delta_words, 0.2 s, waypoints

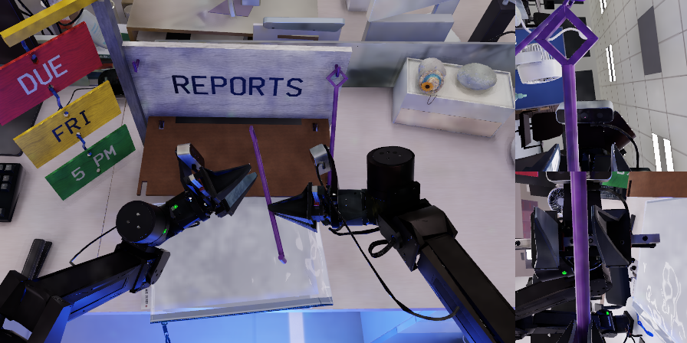R 47 635 294, -97 25 8, 26 96 11, 8. L 1 629 354, 85 -29 43, -26 -96 -13, 33. Camera 899, 2 87 50, 100 -3 0

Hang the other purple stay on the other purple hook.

R tipaway 0 close 8 L right 18 down 2 away 10 tipnear 1 tipleft 1 open 1
